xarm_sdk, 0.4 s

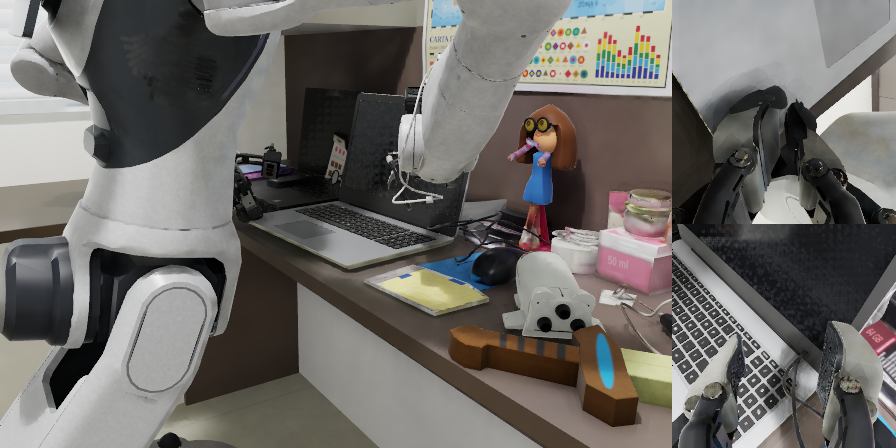R 393 -91 145, 59 75 -31, 79 -62 1, 49. L 186 203 28, 23 -71 -66, -21 -70 68, 0. Camera -280 -885 337, 50 82 -27, 86 -52 0
right.set_servo_cartesian([392.9, -91.3, 144.6, 178.3, -72.0, 53.4])
right.set_gripper_position(347)
left.set_servo_cartesian([185.7, 202.9, 27.6, 134.4, -18.3, 1.3])
left.set_gripper_position(0)

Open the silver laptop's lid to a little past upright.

right.set_servo_cartesian([414.0, -115.0, 97.6, 180.0, -72.6, 54.2])
right.set_gripper_position(355)
left.set_servo_cartesian([186.4, 206.3, 24.7, 135.1, -18.1, 1.3])
